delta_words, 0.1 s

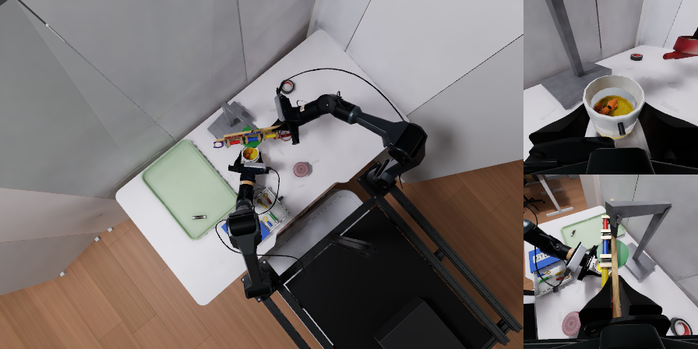R 47 1053 312, -73 67 -16, -21 1 98, 8. L -45 1235 256, 8 32 95, 100 -1 -9, 71. Camera 1284, 0 99 14, 100 0 0

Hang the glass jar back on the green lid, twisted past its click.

R right 5 up 6 near 6 cw 4 close 8 L right 3 up 28 away 23 tipaway 1 cw 3 close 41
